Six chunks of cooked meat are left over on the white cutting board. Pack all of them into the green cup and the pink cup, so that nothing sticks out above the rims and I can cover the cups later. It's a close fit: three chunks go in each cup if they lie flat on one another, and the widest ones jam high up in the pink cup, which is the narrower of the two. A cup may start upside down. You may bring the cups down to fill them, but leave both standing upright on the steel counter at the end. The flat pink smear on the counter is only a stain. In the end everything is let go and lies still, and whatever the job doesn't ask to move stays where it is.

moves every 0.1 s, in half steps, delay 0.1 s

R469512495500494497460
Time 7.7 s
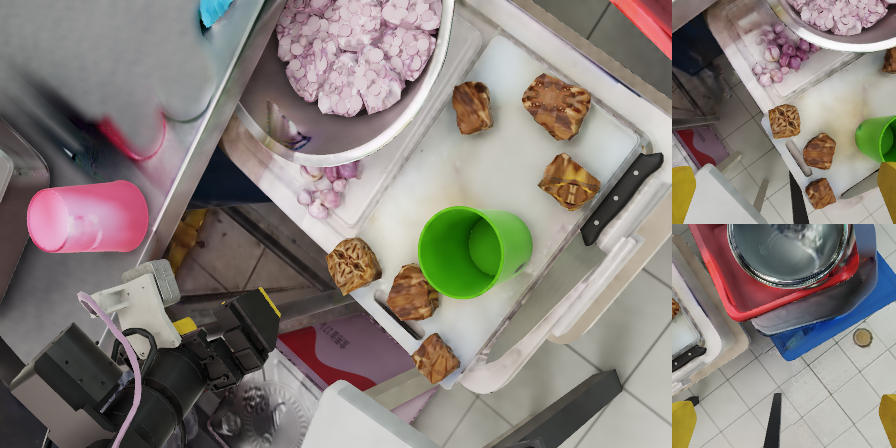C622 R493666264485589543593498537085 L365666216483588545592498540094

R435524491501486496460
R386544475500470494460
R360550465500460494476
R347550458500454494486
R343550460498454496500
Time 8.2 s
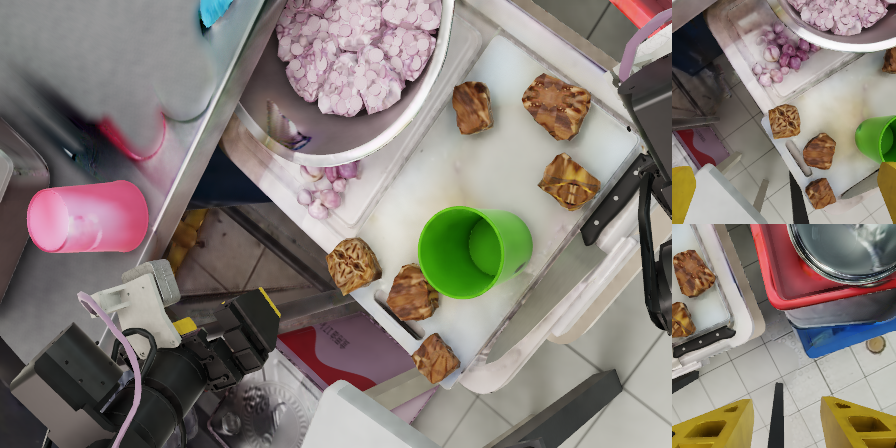C622 R467677255478593531577497564032 L365666216483588545592498540094

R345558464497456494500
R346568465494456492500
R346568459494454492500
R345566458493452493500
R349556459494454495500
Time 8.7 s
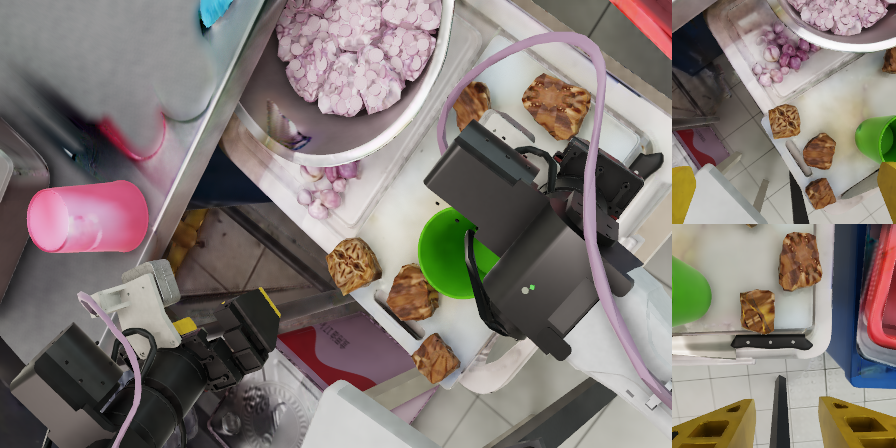C622 R440693245479597516553497585032 L365666216483588545592498540094

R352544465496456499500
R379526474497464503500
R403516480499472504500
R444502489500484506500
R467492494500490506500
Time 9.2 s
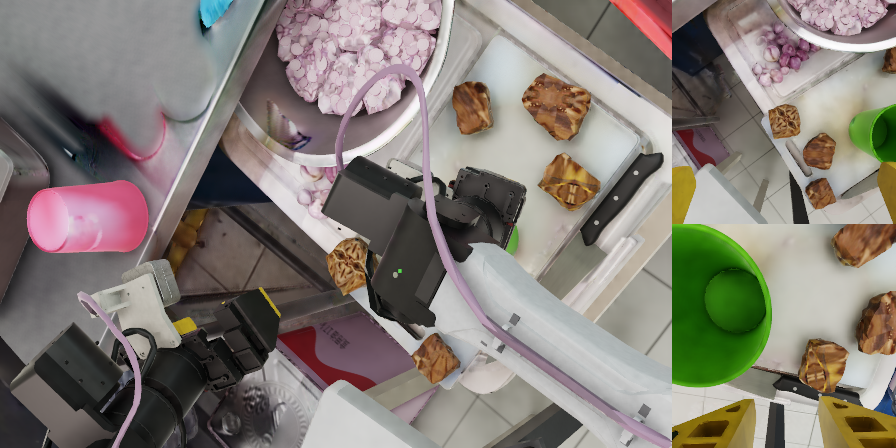C622 R419702240481598509534498594032 L365666216483588545592498540094

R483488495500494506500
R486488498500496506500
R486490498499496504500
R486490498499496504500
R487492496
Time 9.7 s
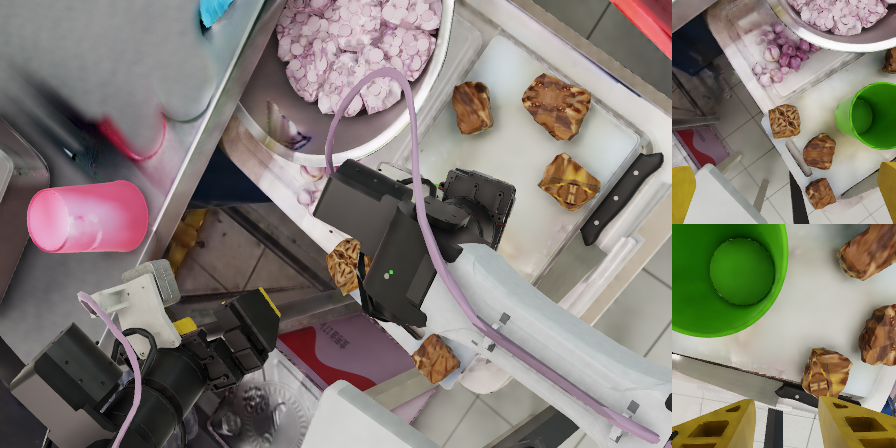C622 R417701240479597509532498595032 L365666216483588545592498540094

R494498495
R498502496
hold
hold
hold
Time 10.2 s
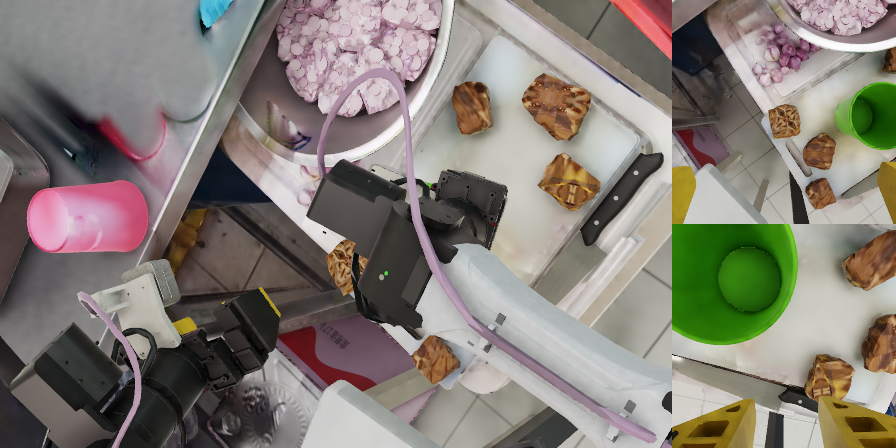C622 R416701240478597508531499595032 L365666216483588545592498540094

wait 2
R487502507
R471504514498500496500
R440506526499500499500
R422508534500500500500
R430518528
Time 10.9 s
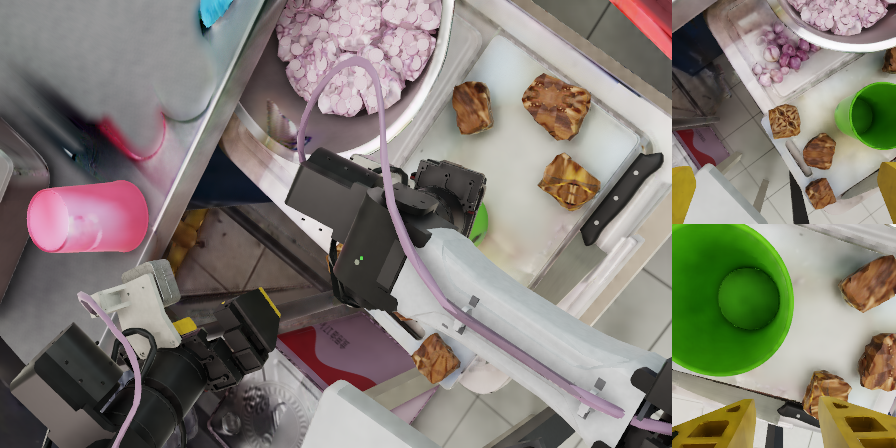C622 R407701244478597508531499595032 L365666216483588545592498540094

R445528520
R469540509500500500500
R476546508
R482548505
R486556503
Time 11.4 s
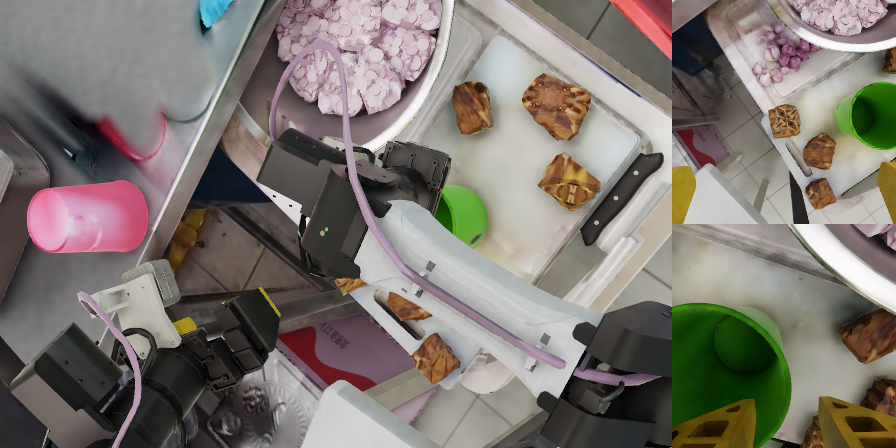C622 R399706247477597508531499595032 L365666216483588545592498540094

R492556500499502499500
R494548500
R493530502
R494522500
R497516500
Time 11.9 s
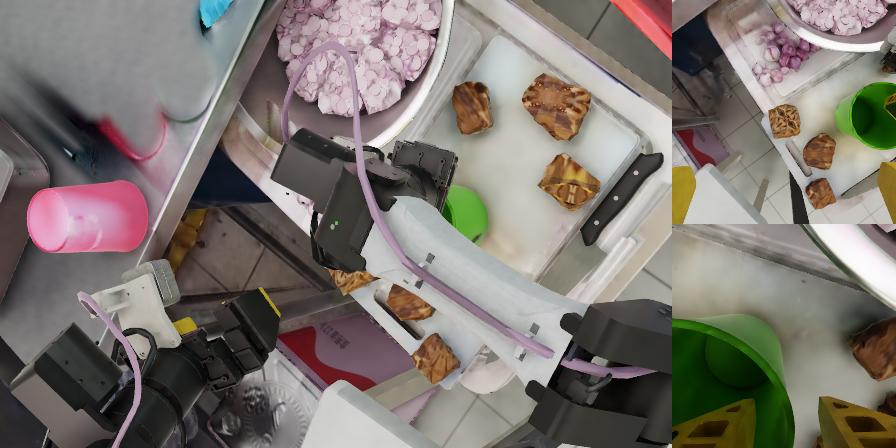C622 R399712247478597508530499595032 L365666216483588545592498540094

R499516499
R500516497
R500516497
R501512499
R500508500
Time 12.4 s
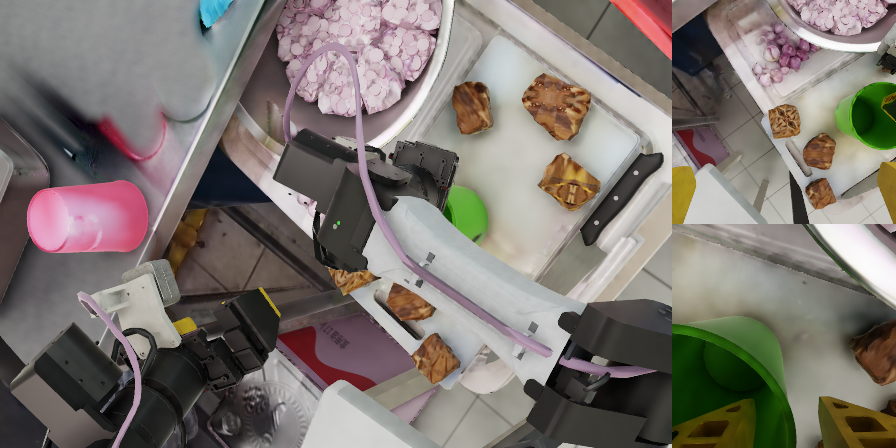C622 R399714247478597508531499595032 L365666216483588545592498540094

R500504500
hold
hold
hold
R501500499500500497468
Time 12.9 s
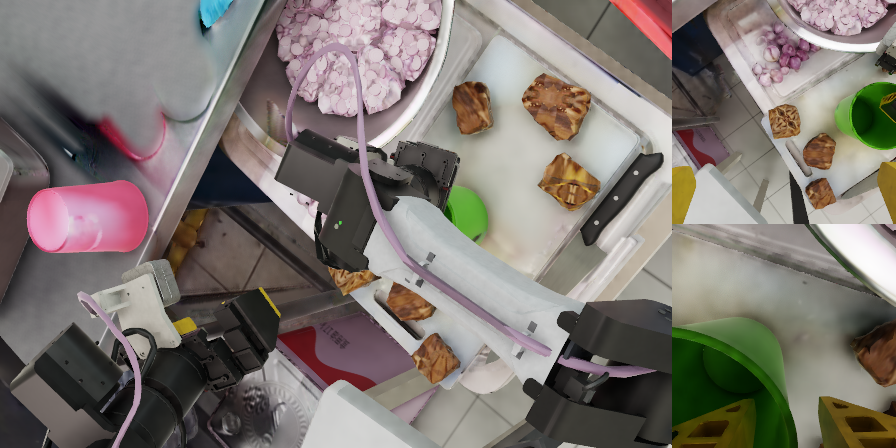C622 R398714247478597508531499595022 L365666216483588545592498540094

R501500499500500497468
R501500499500500497487
R501500501500500497494
R501500501500500497494
R503500500501500499494
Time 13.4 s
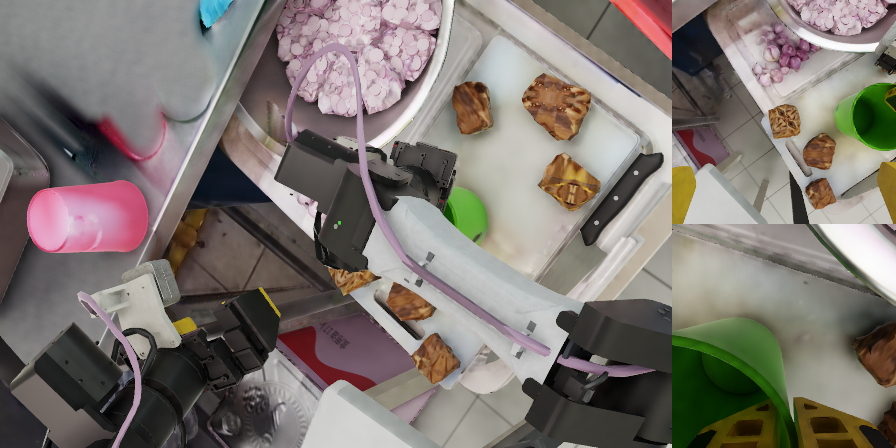C622 R398714247478597508531500595006 L365666216483588545592498540094

R514480488499500499494 L512496522521522506500
R523462478496500499494 L525490546543546516500
R527428468496500504494 L549498544557562518500
R527394460496498510494 L563496538566572521500
R522356468494494527494 L567498530570574522500
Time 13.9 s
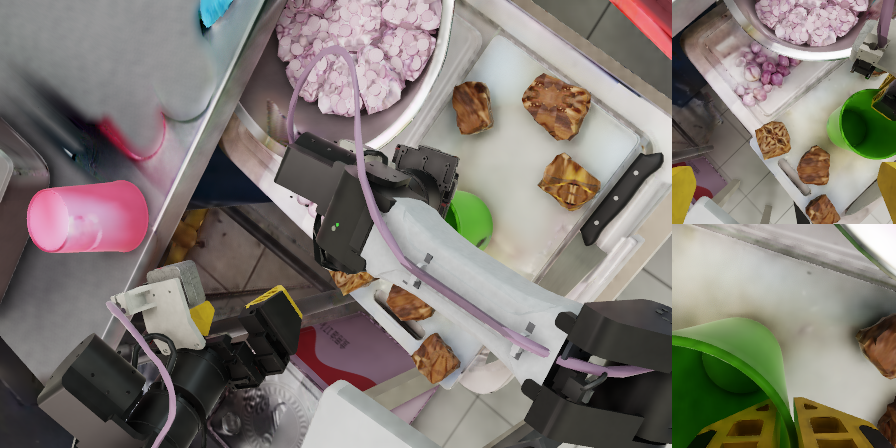C622 R401713244482598505531501595006 L371671218491578562598496519094

R512326487491492544494 L567500530571576523500
R518330531492494564494 L566500532573576525500
R528348567497496574494 L567500530573576525500
R548400575499502562494 L567500528572574526500
R551440562499502548494 L567500522572574526500
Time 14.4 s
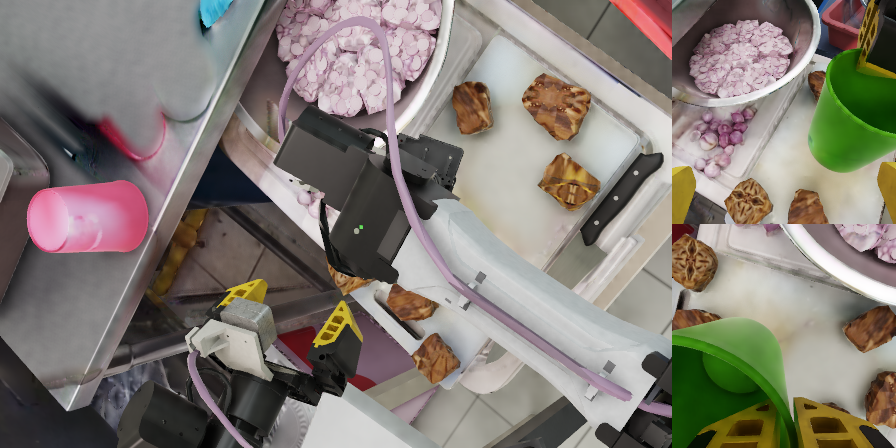C622 R408691251456590501532515594006 L382680220515551584598505480094

R524462530501496534494 L564506516564566522500
R497462506504492528494 L560512512557560518500
R484454496508490524494 L550512506544548511500
R486452495508492521494 L541508503534538507500
R490452496509494520494 L528496502524526506500
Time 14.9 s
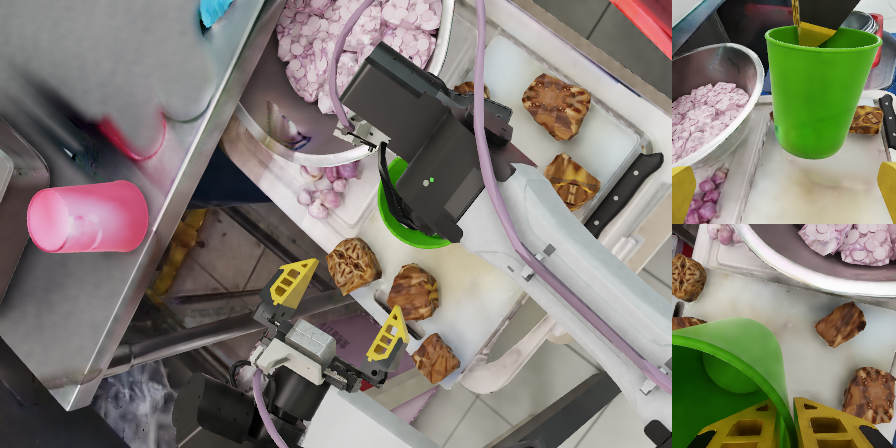C622 R412692255450587499532520593006 L391688222540530587587519454094

R493452496508494518494 L518490501517518505500
R494458497508496515494 L511486500513512504500
R497472497505496510494 L510490498510510501500
R499492501 L511492497507510498500
R500504503 L511494497504508498500
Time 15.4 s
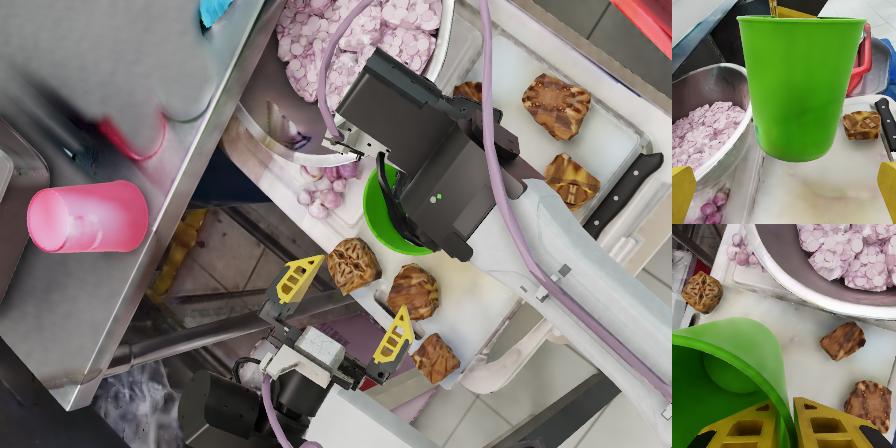C622 R411685254443582501528519594006 L392687222542526587584524452094

R500508503 L510498498503506497500
R500508503 L507498498
R500508503
R500508503
R499506501
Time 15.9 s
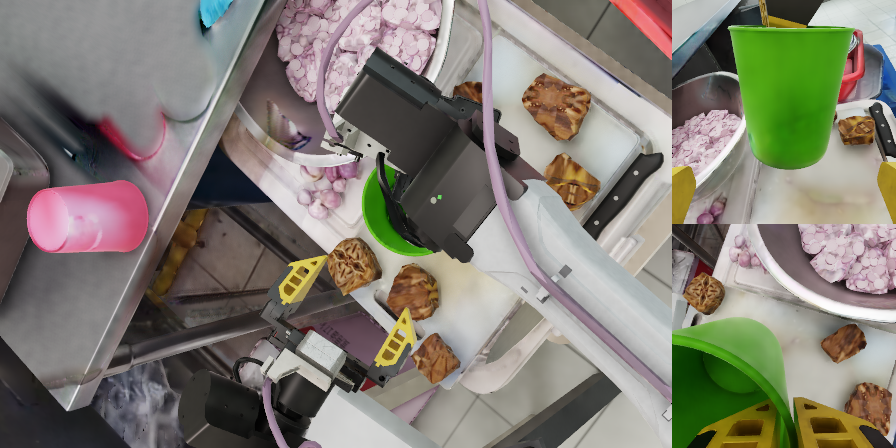C622 R411685254443582500527519594006 L393686222545524586583524450094

R499508501
R499508501
R500506503
R500506503 L498498526504492507500
R500506503 L496496551509486511500
L512506569509488511500
L518510577509488508500
L519514576506488505500
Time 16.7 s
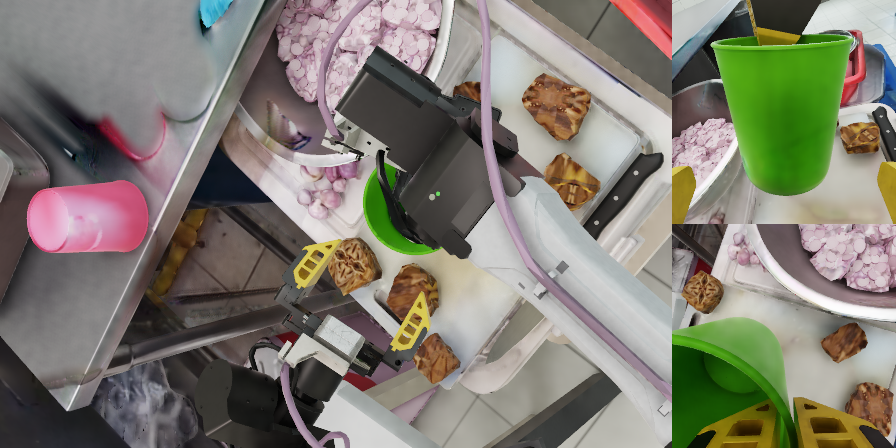C622 R411686254444583500528519594006 L400689230547524585580528447094

L515512575504488504500
L509510569503488503500
L510504562504490504500
L507502551503490503500
R497496497 L508500541501494501500
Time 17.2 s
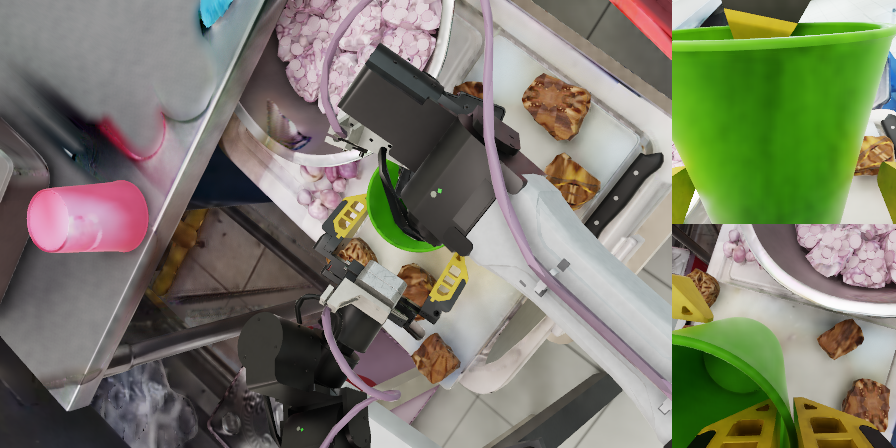C622 R412687255445584500529519594006 L405695239547527584581526447094

R494494497 L501492528504494501500
R491492497 L498488520504496501500
R491492497500500506494 L495484514504496501500
R491492497 L496484513504496501500
R491492497 L496484513
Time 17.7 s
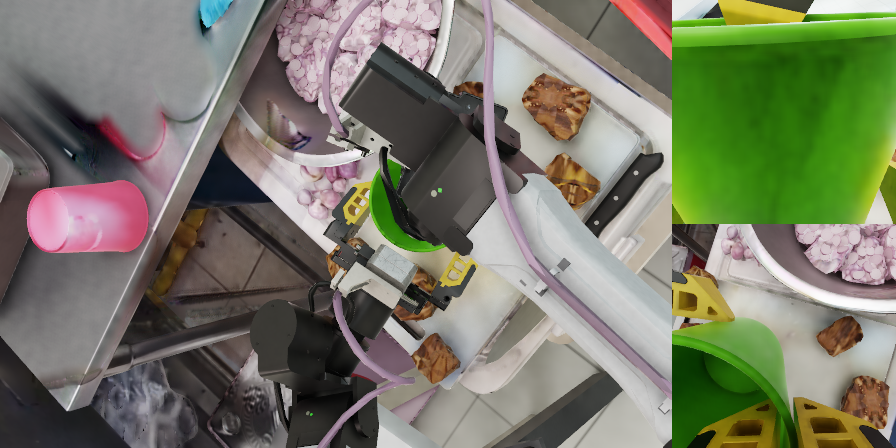C622 R412687255445584501529518594006 L406696241545527585582526448094

R494494497 L496486513
R496494496 L498486511
R497496497 L499488507
L500492503
L500496500
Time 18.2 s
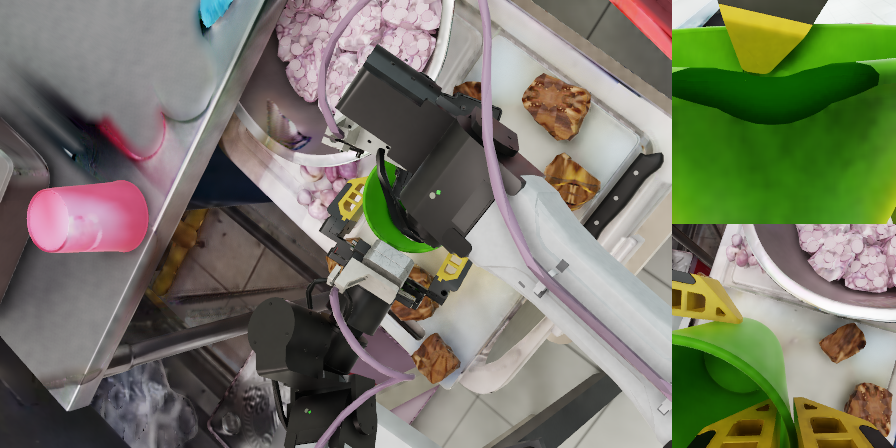C622 R410686254443582500528519594006 L406694243544526586582527450094

R506500500
R506500500
R506500500
R506500500
R506500500
R506500500
R506500500
R504500501 L500498500501500501460
R504500501 L500498500501500501460
L501498499501502501460
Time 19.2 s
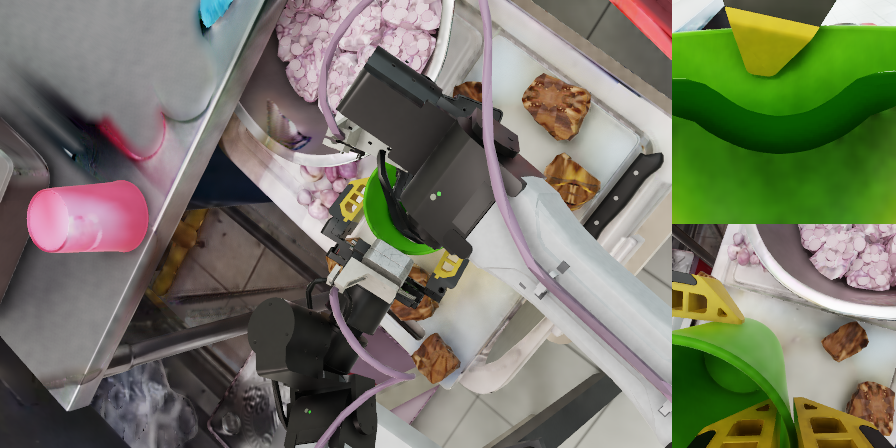C622 R411686254443583500528520594006 L405694243544526586582527450088

L501498499500502500460
L501498499500502500460
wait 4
R501500501503500500540
R501500501501500499540
R517492494498498496540 L499500499
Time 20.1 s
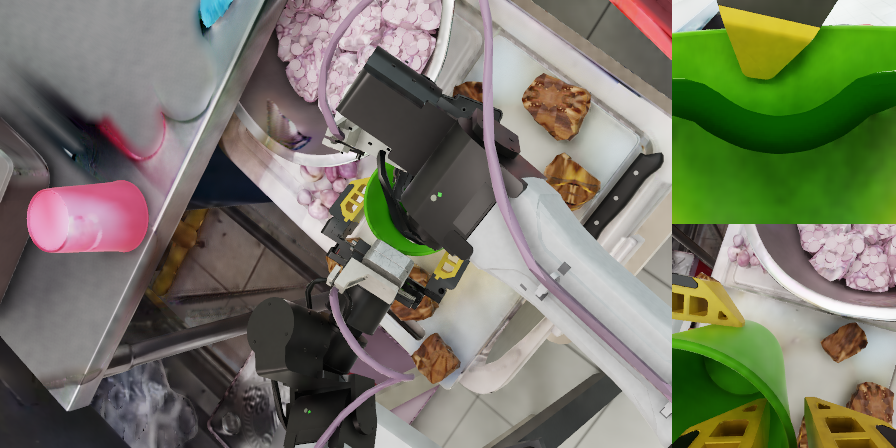C622 R411685254443582501528519594047 L406694243546526585581526448088

R535488486494496492515 L493500502
R562464484496494493508 L476494496501486496490
R582438483497490497500 L457490490500478492490
R589428487506482503500 L423482477501462484490
R589434487511474505500 L397486464498450479490
